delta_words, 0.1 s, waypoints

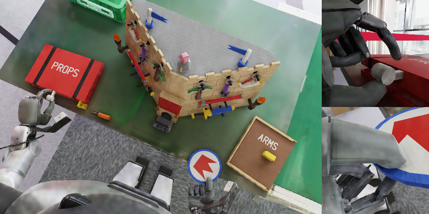R 177 973 -42, -19 0 98, 1 100 1, 6, tips 96 107 119, 77 134 114, 44 105 59, 26 112 67, 5 111 69. L -428 920 264, 24 71 66, 4 67 -74, 37, tips 47 -97 137, 37 -164 131, 12 -108 69, -7 -113 76, -29 -111 74. Camera 974, 0 97 24, 100 0 0

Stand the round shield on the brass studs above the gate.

R left 1 up 6 near 1 tipaway 0 close 6t500500500r500500500 L left 3 down 16 near 2 ccw 1 close 1t500499500i500500500l500500500
